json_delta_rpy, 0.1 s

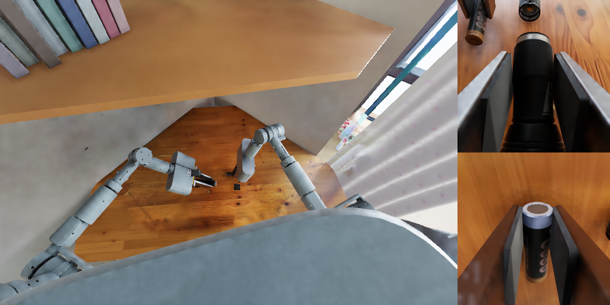R 426 -168 22, 5 20 -98, -96 28 0, 17. L 396 -34 64, -21 -72 -66, -96 28 1, 26. Base. Head -15 60. Camera 73 -16 856, 49 -15 -86, -25 -97 3

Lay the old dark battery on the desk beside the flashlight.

{"right": {"position": {"x": -3.3, "y": -0.4, "z": 13.4}, "rotation": {"roll": -0.3, "pitch": 0.0, "yaw": 0.1}, "grip": 0.00}, "left": {"grip": 0.00}}
